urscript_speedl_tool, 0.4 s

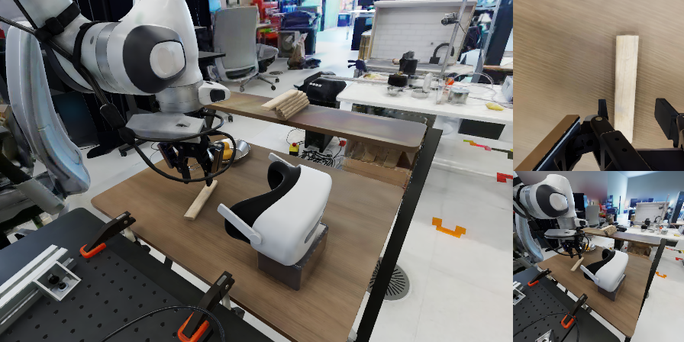R -144 341 491, 1 100 -1, -97 1 25, 48. Camera 404, -2 55 84, 100 4 0

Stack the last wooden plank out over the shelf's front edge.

speedl(in_tool([0.001, 0.001, 0.038, 0.00, 0.00, 0.00]), a=5)
rq_move(114)
